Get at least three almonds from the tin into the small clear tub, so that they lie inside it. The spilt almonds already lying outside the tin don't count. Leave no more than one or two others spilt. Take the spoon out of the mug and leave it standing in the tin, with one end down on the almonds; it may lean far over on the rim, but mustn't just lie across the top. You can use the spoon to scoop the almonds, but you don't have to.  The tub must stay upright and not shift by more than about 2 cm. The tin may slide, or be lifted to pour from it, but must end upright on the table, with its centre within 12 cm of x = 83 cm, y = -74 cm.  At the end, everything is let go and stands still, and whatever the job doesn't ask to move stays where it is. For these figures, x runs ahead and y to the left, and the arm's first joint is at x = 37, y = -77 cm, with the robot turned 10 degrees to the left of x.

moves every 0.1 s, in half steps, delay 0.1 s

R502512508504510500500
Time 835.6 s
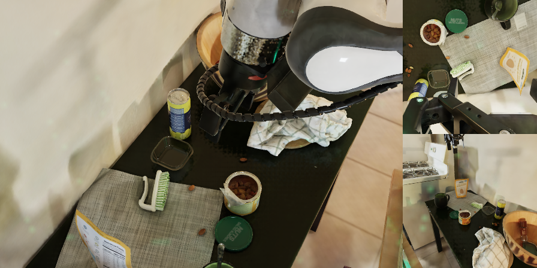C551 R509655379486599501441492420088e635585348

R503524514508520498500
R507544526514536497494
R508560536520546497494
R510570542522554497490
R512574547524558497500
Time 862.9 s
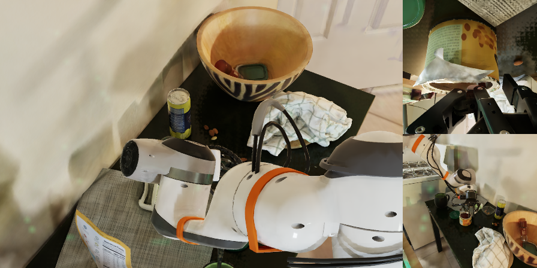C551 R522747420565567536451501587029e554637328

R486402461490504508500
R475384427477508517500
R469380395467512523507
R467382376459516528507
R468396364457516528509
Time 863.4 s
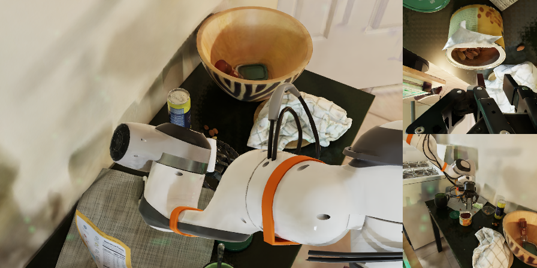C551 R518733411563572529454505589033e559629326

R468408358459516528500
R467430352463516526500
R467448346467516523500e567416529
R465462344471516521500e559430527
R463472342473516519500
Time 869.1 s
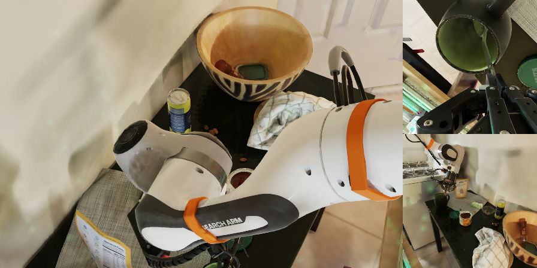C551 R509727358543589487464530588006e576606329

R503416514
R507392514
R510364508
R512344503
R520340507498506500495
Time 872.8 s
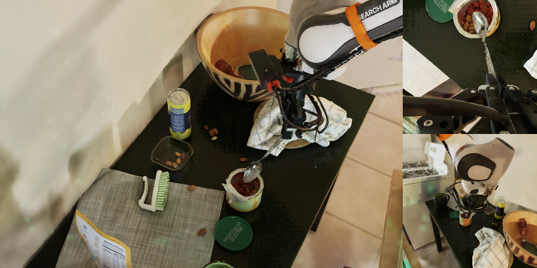C551 R547723426489594467491532594006e632592390

R483550487485500519495
R479536485487500517495
R481530487487498517495
R482524491489498516495
R484522495491498514495
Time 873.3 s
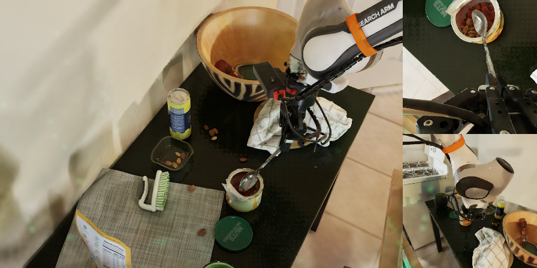C551 R545731424481590460488538592006e635597398

R486516499494498510495
R488516499496498510495
R488516501496498510495
R490518504496498510495
R492516504498498510495
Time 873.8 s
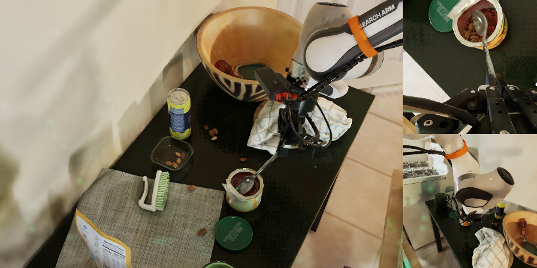C551 R544734423477587457487541590006e637601403

R492510506498498508495
R492504506
R494502506
R494500508
R496500508e500504504
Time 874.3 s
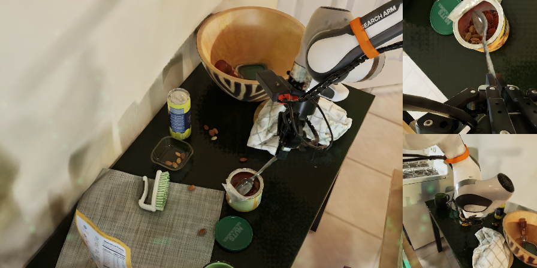C551 R544736423474585455486543589006e639603405

R496498508e500502504
R496498508
R496498506
hold
hold
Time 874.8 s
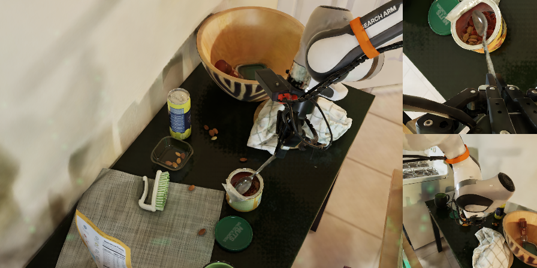C551 R543736424473586456484541590006e639604406

hold
hold
R502500498500500498531
R502498500500500498531
R502498500500500498529
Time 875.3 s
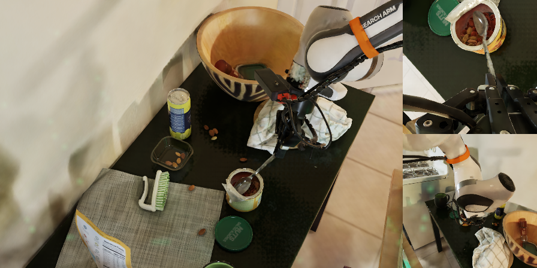C551 R543736424473586456484541590012e639604406

R504498500500500498520
R510474508500500498510
R515450517
R523416529
R530390537
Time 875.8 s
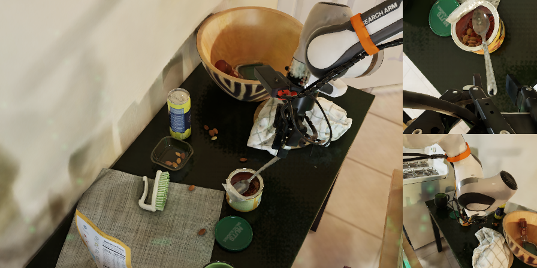C551 R543733426473585456484542590037e640603405

R532390535
R533398529
R525436513
R516466499
R511488488
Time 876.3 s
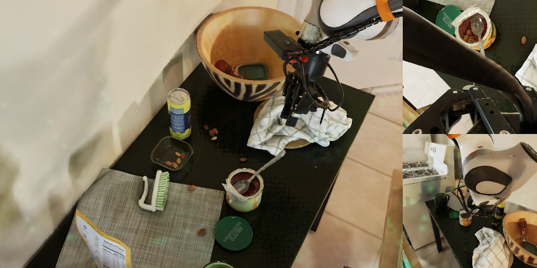C551 R547715434472586457485541590037e645599396

R507496484
R507496484
R507498488
R506500492
R506504494
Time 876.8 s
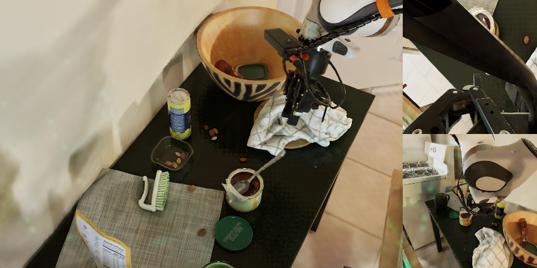C551 R547714432473586456484542590037e645597395

R504504496
hold
hold
hold
R496498502
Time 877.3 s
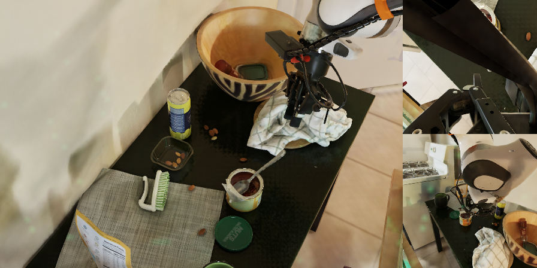C551 R548715432475586456485541590037e643596393

R496498500
R496498500
R496498500
R496500500
hold
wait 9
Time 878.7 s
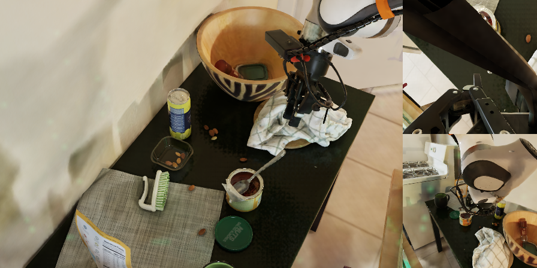C551 R548714432474586456484542590037e644597394

hold
hold
hold
hold
hold
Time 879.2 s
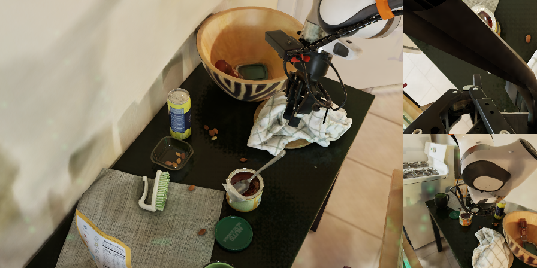C551 R548714431474586456484542590037e644597394

hold
hold
hold
hold
hold
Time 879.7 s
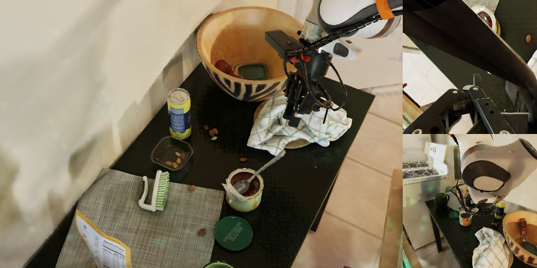C551 R548714431474586456484542590037e644597394

done
